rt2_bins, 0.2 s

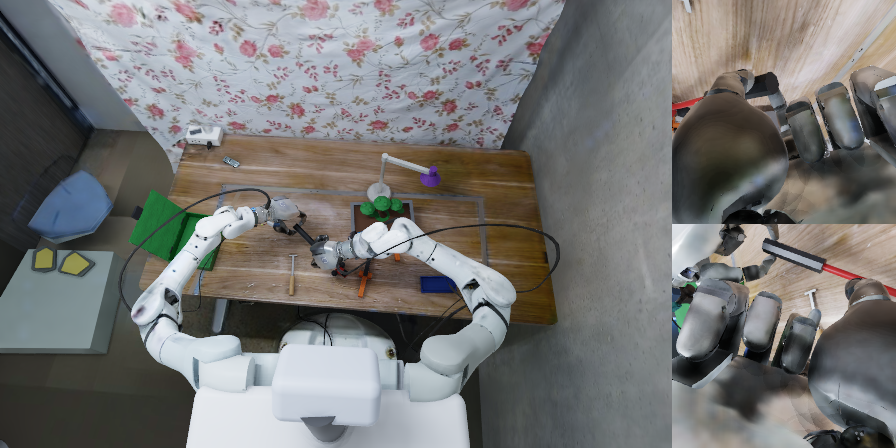R 441 43 151, 41 9 -91, 30 -95 4, 34, tips 29 -136 246, 30 -181 245, 29 -143 144, 51 -139 138, 63 -148 117. L 549 150 110, -2 -16 -99, 85 -53 6, 18, tips -41 155 227, -40 183 227, -14 157 133, 6 159 130, 24 168 117. Camera -83 -30 1392, 45 3 -89, 4 -100 -1

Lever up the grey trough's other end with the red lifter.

0 128 128 128 128 128 128 156 128 128 128 128 128 128 128 128 128 128 128 128 128 128 128 120 110 139 142 120 101 255 128 128 128 128 128 128 128 128 128 128 128 128 128 128 128
